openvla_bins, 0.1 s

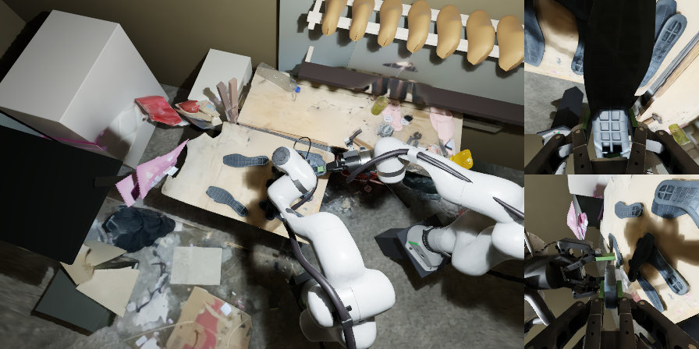R 265 -22 1144, -91 17 38, 41 17 90, 15. L 199 -9 1171, 40 16 90, -6 -98 20, 51. Camera 1349, 0 -22 -98

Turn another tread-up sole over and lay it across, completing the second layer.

128 127 128 128 128 128 0 128 128 128 128 128 128 34
